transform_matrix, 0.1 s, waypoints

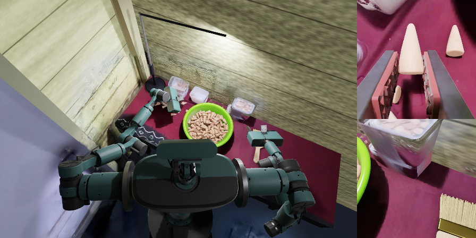R 332 -418 187, 82 1 -58, -1 -100 -2, 86. L 578 -21 59, 24 -56 -79, -97 -17 -18, 15. Camera -137 31 1237, 45 -2 -89, -3 -100 1
right matrix: 0.578 -0.009 0.816 0.332 -0.025 -1.000 0.006 -0.418 0.815 -0.024 -0.578 0.187; gripper: 0.086
left matrix: 0.036 -0.969 0.243 0.578 -0.810 -0.170 -0.561 -0.021 0.585 -0.177 -0.792 0.059; gripper: 0.015

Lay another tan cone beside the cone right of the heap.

left matrix: 0.026 -0.969 0.246 0.581 -0.809 -0.165 -0.563 -0.033 0.587 -0.184 -0.789 0.043; gripper: 0.000
